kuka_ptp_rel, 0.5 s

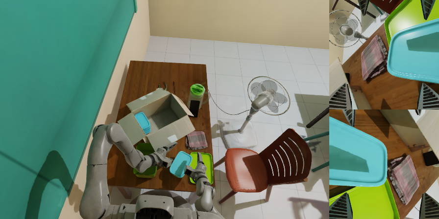R joints -84 -44 -17 -153 -58 -59 45, 411 -221 107, 72 4 -69, 67 -31 67, 119. L joints -63 6 160 -124 -61 5 48, 470 -74 114, 53 -59 -61, -66 16 -73, 119. Camera -80 -32 1420, 57 3 -82, 7 -100 1

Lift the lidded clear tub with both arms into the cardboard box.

R: PTP_REL {A1 3.71, A2 3.40, A3 -5.51, A4 4.54, A5 -2.85, A6 0.74, A7 -0.92}
R: GRIP(119.7)
L: PTP_REL {A1 6.18, A2 2.25, A3 -4.69, A4 2.95, A5 1.85, A6 5.86, A7 -1.25}
L: GRIP(120.0)
